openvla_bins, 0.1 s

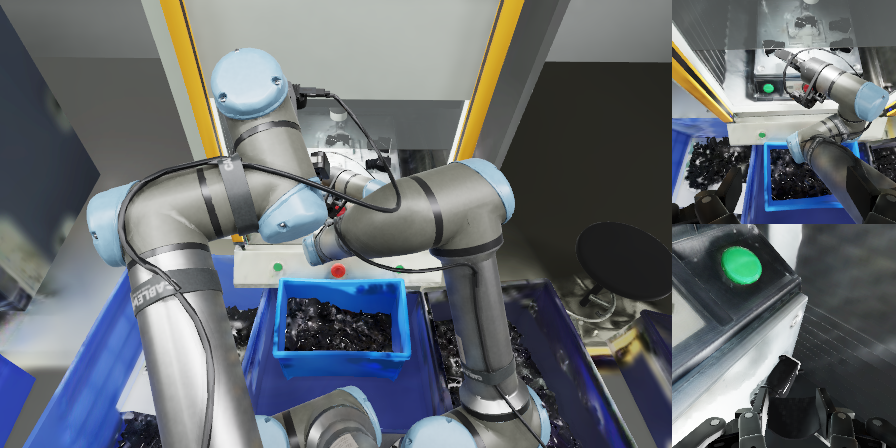R -80 -151 1169, -62 -29 73, -59 -44 -68, 44. L -84 -77 717, 3 20 98, 100 2 -3, 87. Camera 844, 1 -64 -77

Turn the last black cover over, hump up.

127 129 129 146 130 94 12 128 128 128 128 128 128 253
